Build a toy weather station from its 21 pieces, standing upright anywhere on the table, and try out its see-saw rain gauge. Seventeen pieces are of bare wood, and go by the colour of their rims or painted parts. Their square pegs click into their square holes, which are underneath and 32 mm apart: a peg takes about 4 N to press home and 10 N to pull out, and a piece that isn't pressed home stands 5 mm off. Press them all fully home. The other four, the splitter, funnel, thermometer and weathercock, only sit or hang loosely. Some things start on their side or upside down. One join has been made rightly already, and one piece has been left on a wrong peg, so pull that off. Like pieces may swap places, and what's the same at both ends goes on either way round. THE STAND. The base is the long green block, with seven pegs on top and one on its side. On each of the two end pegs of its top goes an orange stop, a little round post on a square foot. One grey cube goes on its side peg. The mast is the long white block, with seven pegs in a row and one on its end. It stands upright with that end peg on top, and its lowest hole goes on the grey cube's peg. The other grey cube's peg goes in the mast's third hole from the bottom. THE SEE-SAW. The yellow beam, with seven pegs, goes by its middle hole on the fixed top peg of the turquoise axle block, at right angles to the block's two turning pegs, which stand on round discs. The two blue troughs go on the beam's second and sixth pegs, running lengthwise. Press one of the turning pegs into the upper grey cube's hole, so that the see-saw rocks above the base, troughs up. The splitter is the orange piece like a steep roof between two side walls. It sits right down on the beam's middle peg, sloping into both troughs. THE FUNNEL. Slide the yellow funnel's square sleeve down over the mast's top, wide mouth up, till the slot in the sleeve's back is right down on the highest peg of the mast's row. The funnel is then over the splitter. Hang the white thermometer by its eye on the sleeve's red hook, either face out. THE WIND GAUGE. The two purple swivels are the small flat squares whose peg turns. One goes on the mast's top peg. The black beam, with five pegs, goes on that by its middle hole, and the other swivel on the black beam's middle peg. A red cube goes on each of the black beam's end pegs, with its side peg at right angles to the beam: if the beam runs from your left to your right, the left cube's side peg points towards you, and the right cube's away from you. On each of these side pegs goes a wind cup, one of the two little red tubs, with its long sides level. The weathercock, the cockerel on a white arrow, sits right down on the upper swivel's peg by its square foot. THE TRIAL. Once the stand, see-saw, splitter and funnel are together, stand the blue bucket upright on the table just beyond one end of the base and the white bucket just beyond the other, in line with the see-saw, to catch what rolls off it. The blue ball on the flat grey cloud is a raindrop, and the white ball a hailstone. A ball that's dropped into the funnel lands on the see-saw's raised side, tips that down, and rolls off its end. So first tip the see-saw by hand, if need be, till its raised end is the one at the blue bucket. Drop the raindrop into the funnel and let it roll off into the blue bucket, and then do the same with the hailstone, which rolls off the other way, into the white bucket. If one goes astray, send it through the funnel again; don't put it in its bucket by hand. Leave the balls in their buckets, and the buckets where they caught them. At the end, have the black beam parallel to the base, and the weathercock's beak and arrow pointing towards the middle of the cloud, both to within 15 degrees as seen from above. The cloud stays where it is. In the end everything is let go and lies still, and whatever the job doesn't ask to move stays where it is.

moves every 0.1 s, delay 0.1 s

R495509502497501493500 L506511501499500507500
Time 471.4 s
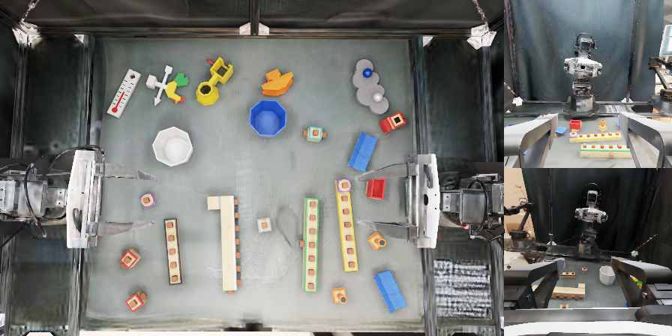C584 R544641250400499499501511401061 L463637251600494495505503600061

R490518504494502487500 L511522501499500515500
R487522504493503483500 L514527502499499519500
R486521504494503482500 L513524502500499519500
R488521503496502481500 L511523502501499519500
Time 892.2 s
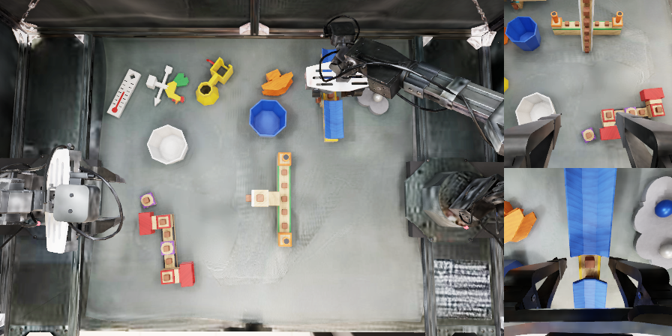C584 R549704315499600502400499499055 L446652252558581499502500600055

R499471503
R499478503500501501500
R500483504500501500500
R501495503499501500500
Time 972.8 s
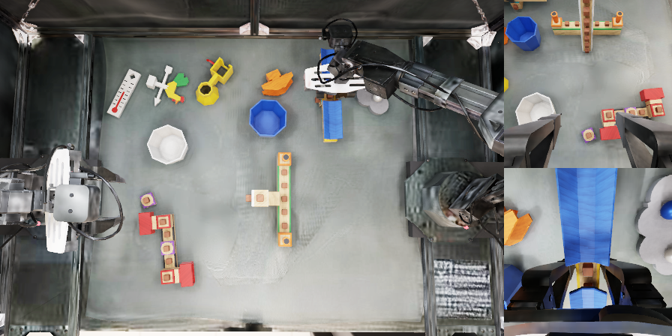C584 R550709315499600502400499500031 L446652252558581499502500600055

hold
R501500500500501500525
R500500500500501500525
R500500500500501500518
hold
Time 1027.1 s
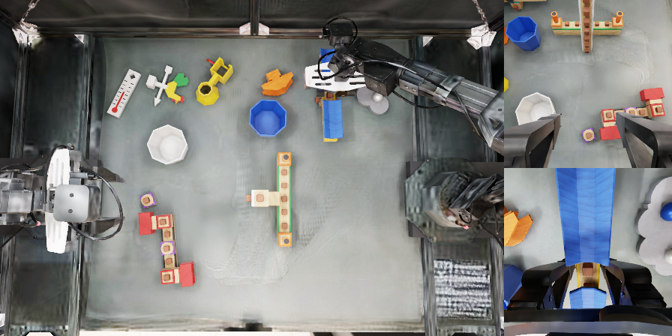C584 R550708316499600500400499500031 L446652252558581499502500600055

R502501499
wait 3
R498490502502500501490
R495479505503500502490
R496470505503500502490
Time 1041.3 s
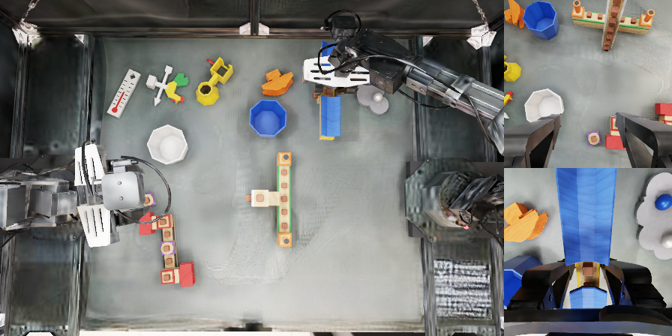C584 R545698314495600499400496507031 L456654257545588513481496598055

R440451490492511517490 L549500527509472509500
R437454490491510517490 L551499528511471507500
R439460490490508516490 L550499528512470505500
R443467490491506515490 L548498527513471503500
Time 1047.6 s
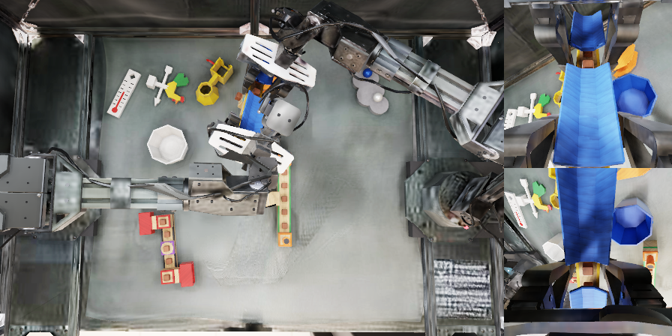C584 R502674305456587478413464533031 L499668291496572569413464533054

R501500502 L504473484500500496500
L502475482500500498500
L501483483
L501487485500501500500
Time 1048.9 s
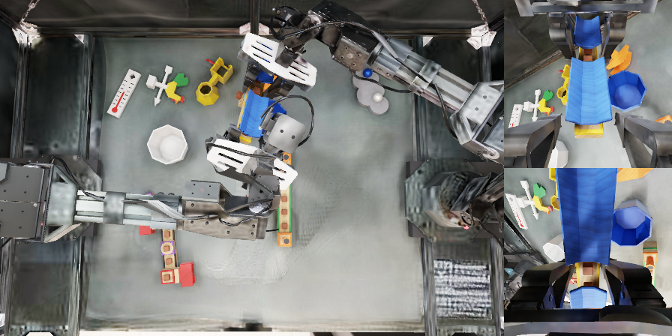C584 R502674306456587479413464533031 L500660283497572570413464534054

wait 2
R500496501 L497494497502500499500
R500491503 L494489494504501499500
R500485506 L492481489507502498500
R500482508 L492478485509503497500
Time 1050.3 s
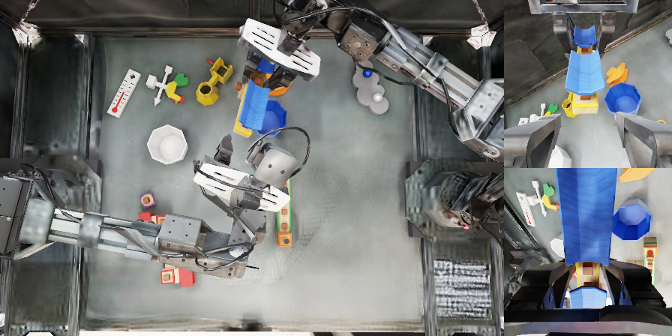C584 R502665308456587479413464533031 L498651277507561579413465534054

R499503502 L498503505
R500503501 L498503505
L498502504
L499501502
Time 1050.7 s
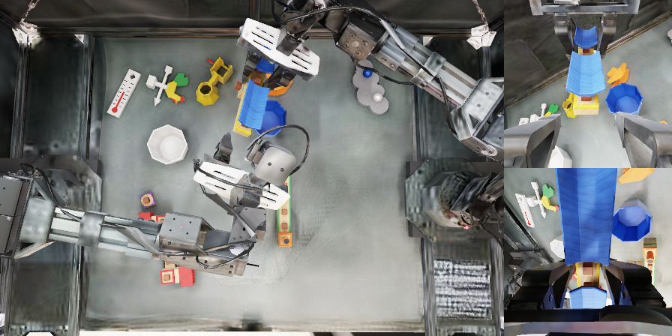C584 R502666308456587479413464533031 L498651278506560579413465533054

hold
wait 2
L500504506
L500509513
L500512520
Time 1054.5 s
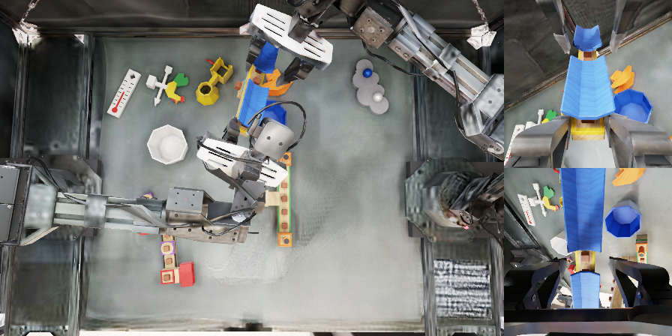C584 R507659310457587478412465533055 L498658287506561579413465533031

R500494501
R500495500
R500497501
hold
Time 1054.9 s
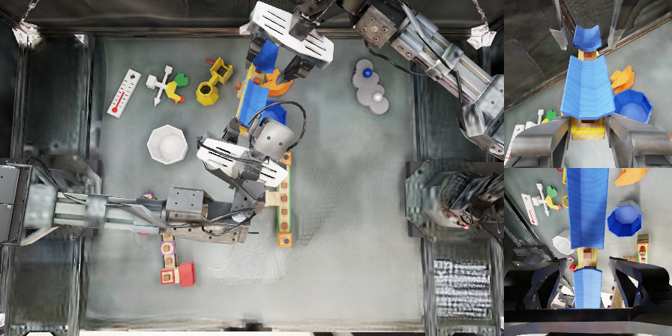C584 R507657310456587478413464533055 L498658287506561579413465533031

hold
hold
R501500499501500501500 L495500498499501499490
R502499497503500502500 L489500497
R501497496506500504500 L479499493496502496490
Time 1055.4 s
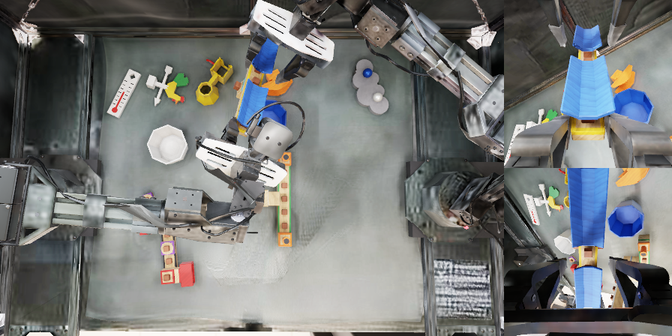C584 R507656310455587480413463533055 L497658287506561579413465534031

R500497496510499507500 L472500488495503494490
R496494495515498510500 L468502485492505492490
R494492493519497513500 L466503483490507490490
R492491489523496514500 L476504486488507488490
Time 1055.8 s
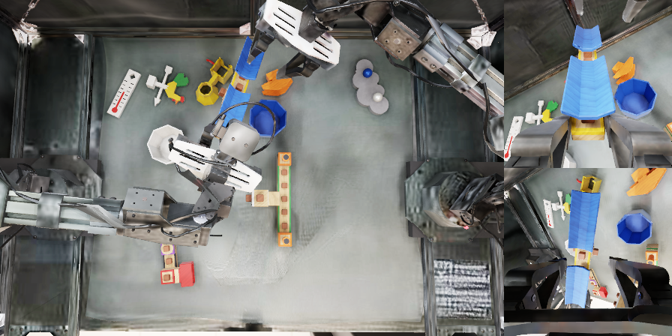C584 R507652311445583493419449527055 L487657284514565574411474539031

R493491489526495515500 L486505489488506488490
R495492487528494515500 L502506493488506488490
R497495487529495514500 L512506497488505488490
R499499484529495513500 L521506503490503490490
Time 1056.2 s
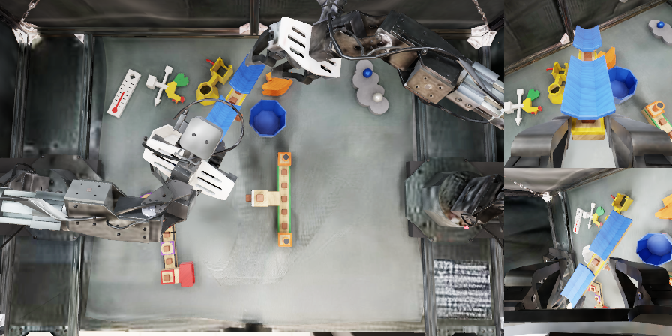C584 R505645309429569516431428504055 L484657280530572563413495548031

R501504482529494512500 L524505505492503492490
R504511479530494510500 L522505504494502494490
R507518478530494509500 L519504504496501496490
R509527474531493506500 L513504501
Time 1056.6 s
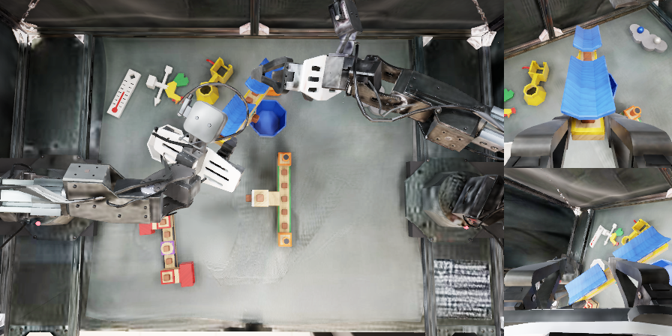C584 R506643305419549532443421477055 L490658281539574556414508550031

R511534473531493504500 L508503501
R513545473530494501500 L506503500
R514553474526495499500 L505503501
R513556479520496496500 L504504501
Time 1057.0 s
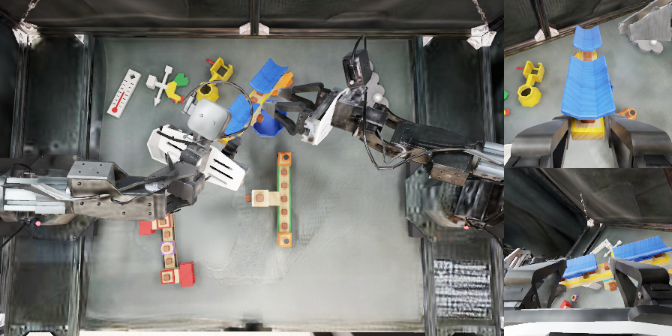C584 R511651296412525541453434441055 L492658282540574555414510550031

R510558483517496493500 L504504501
R507555489512496491500 L503502500
R504550491508497490500 L502501500
R498538495504497492500
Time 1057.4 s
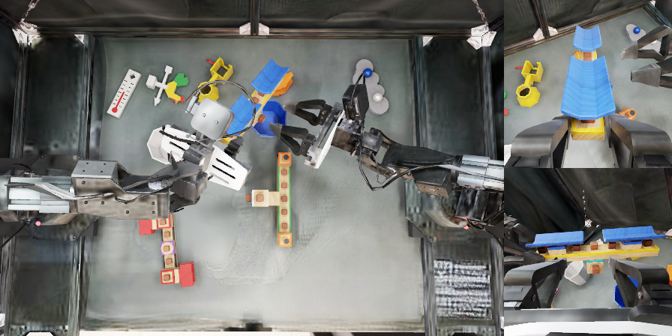C584 R514664292412520543453448428055 L493659282540574554414510550031

R492530497501498494500
R494522498500498495500
R496515498500499497500
R498512497
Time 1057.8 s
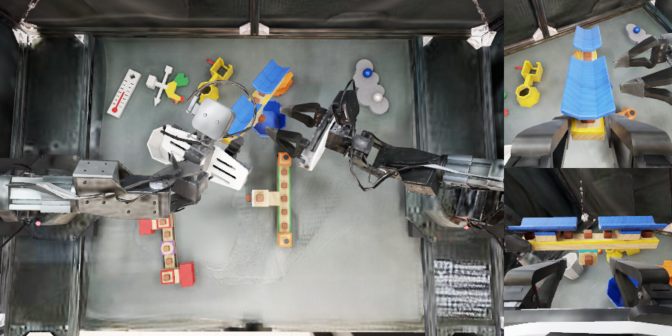C584 R512670292412522543452452426055 L493659282540574554414510550031

R499512497
R499511498
R499512497500499497500
R499509497
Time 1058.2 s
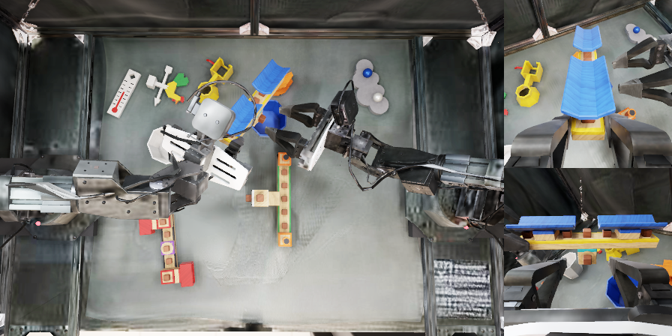C584 R512671292413523543452453426055 L493659282540574554414510550031

R500505497
R500504498
R500502498
R501502499
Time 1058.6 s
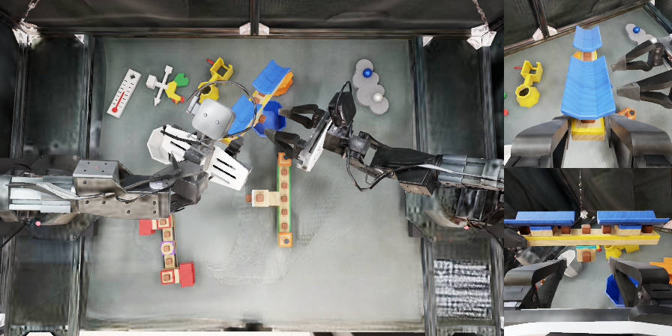C584 R512672292413524542452453426055 L493659282540574554414510550031

R501502499
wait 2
R493503503
R486505506499499500500
R478504510
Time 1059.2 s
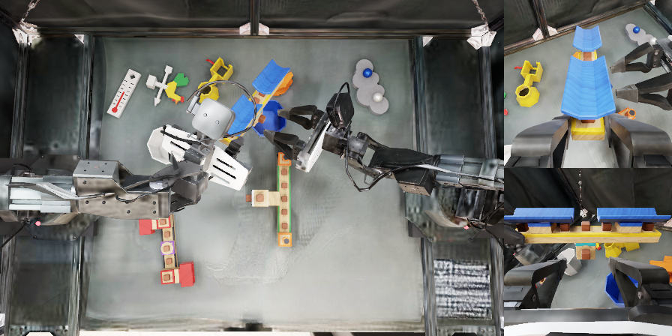C584 R511673292413524542451453426055 L493659282540574554414510550031

R474503513
R479501514
R484500513
R491497510499501502463
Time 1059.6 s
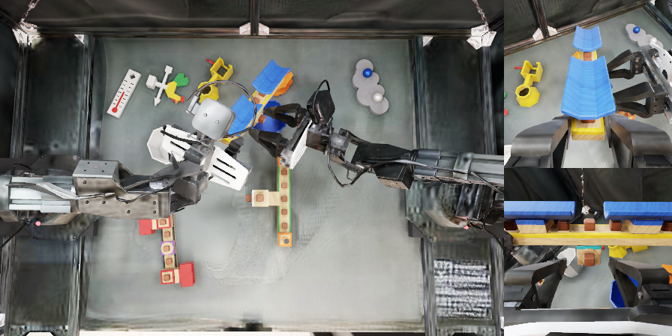C584 R503677293412526540453454425055 L493659282540574554414510550031

R496495508499501502463
R498494507499502502476
R498494506500502502488
R498494505500501502488
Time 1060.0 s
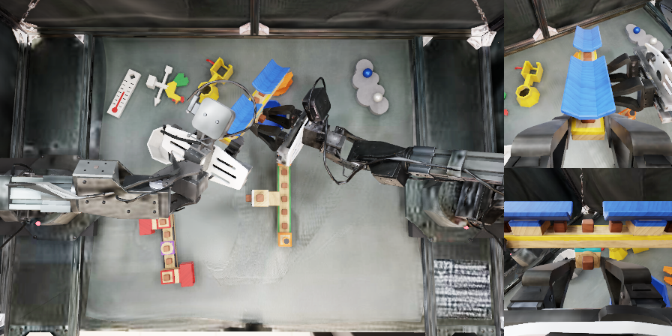C584 R502677294412526540453453426031 L493659282540574554414510550031

R498494505500501502488
R498494505
R499494504
R499494503 L500501498
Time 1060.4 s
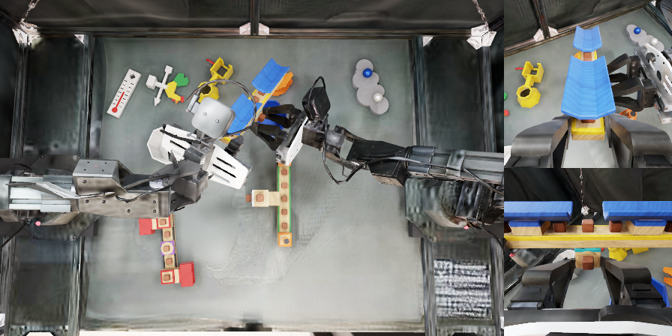C584 R502677295412525540453453426031 L493659282540574554414509550031

R499495502
R499495502
R499495501 L500501498
R499496501 L500501498
R500497501 L501502498
R500497501 L501502498
R500497501 L501502498
R500497501 L501501498
R500497501
R500497501
R500497501
R500497501
R499497500
R499497500
L500501498
L501502498
L501502498
L501502498
L501502498499501501525
L501502498500501501525
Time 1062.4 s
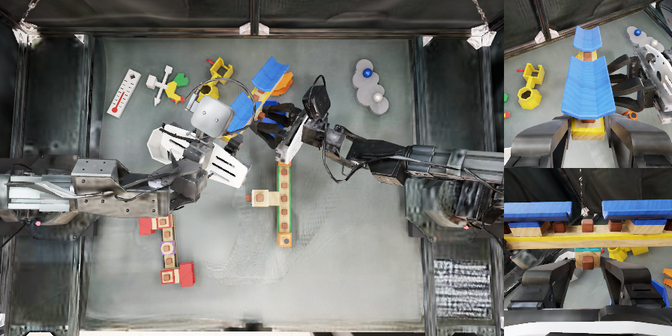C584 R502676295412524541453452426031 L493658283540574555414509550034

R501503499 L501501499500501500518
R503515497500499496490 L499499502
R503516497499499495490 L498499504
R503515497499499496490 L498499504
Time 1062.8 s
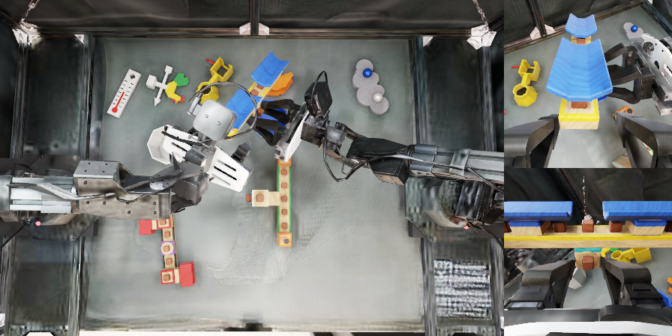C584 R501672296411521541454451426031 L493659281541574553415510551055

R504513497499499496490 L498499503
R503510498 L495492500
R502505499 L492485496501499499500
R501504500 L490480491
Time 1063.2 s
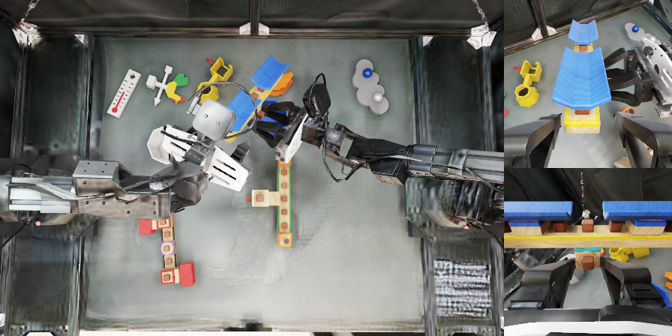C584 R501675296412524541453452426031 L492658282540574554414509551055

R501502500 L491479486500500499500
L493482485
L495485487
L498490491
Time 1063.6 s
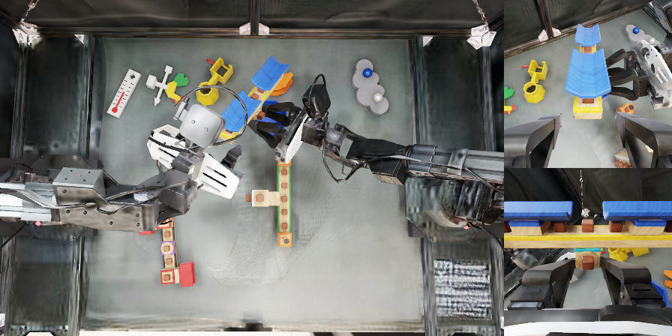C584 R502676295412525540453452426031 L489653278539574555414508550055

L499493495
L501495497
L501495498
L501495498
L501495498
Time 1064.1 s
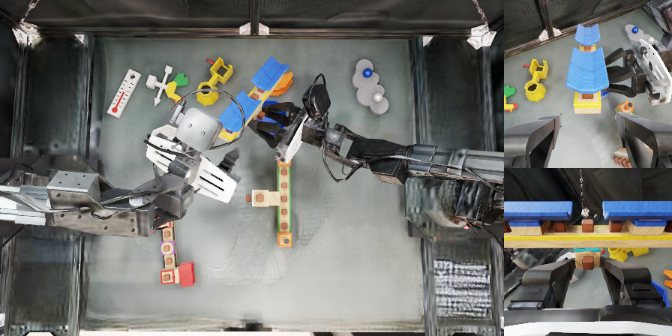C584 R502676295412525540453452426031 L488652277539574555414508550055

L501497498
L501498498
hold
hold
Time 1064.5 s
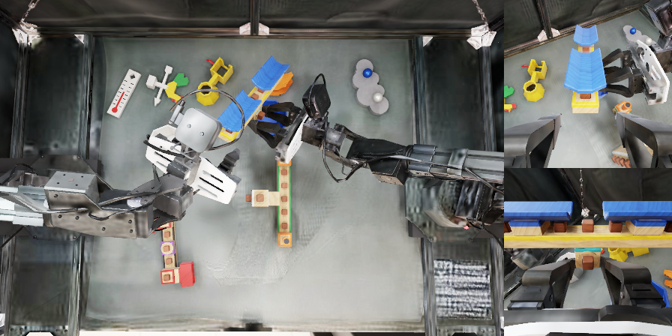C584 R502676295412525540453452426031 L489651277540574554414509551055

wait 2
L501511506500500503500
L502521512500501506500
L506523518500501505500
L507521522
L506515518500500501500
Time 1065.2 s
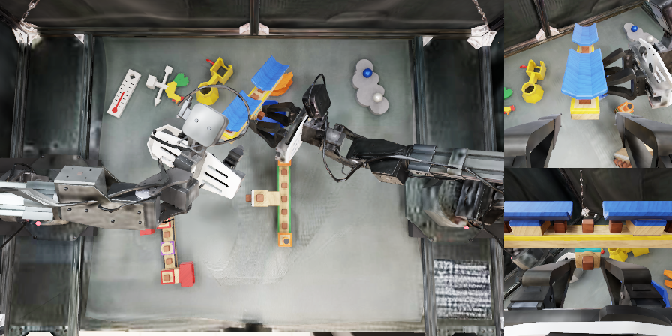C584 R502676296412525540453452426031 L491654279539575553415508551055

L505511512
L502510507500500501462
L500509505500500502462
L499508504501500502476
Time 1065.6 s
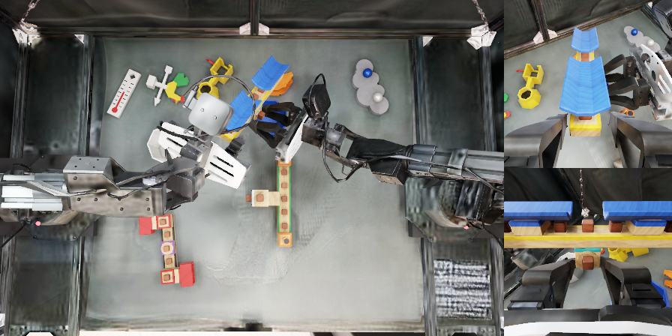C584 R502676296412525540453452426031 L492656283540574553415510551036

L500507503501500502487
L499508503501501502487
L499508503501501502487
L499508502
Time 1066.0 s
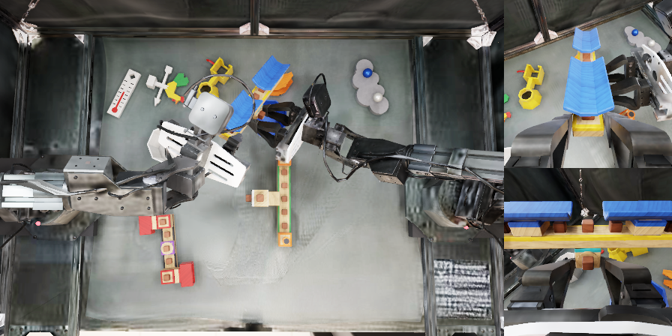C584 R502676296412525541452452426031 L492656283541574553415510551030

R499498499 L499506502
R498498499 L499505502
R498497499 L499505501
R498498499 L499504501
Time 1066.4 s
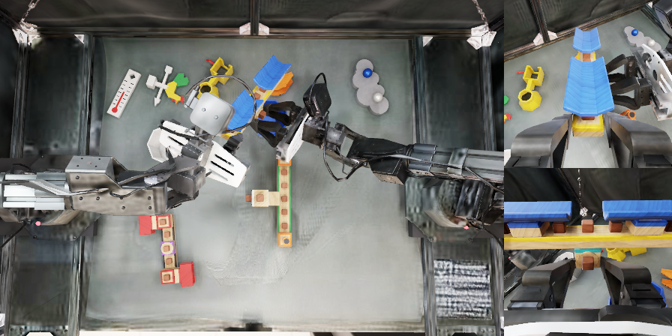C584 R502676296412525541452452427031 L493656283541574554415509552030

R498497499 L499504501
R498498499 L499503501
R499498498 L499503501
R499498499 L499503501
R498497499 L499503501
R499498499 L499503501
R499498499 L499503501
R499498499 L499503501
R499498499 L499503501
R499498499501500501526 L499503501
R499499499501500501526 L498503500
R499501499500500500517 L498502501
